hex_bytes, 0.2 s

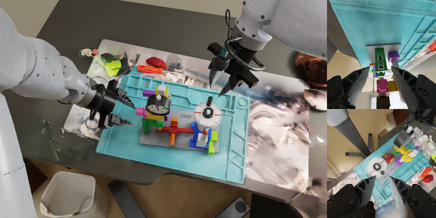R 134 551 356, -29 94 -21, -60 -1 80, 29. L -90 675 347, 64 77 -3, 13 -8 99, 51. Camera 790, 0 88 48, 100 0 0

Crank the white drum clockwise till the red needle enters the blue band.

7F67FA7FF80A7F1801A297DA80383583980C7C961E
